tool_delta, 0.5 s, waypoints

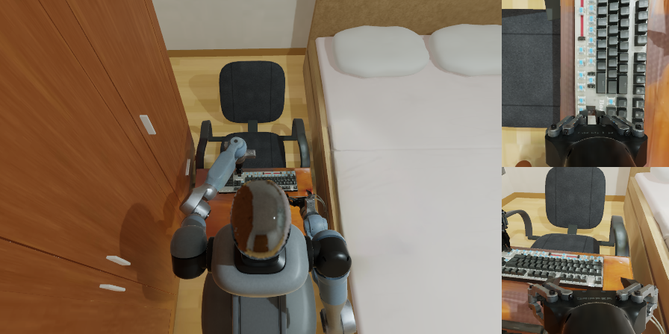R 215 1386 578, -14 60 79, 99 2 16, 104. L -82 1470 720, 0 100 1, 2 1 -100, 14. Camera 1526, -1 89 46, 100 1 0

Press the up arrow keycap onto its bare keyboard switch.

L496499501500499500495
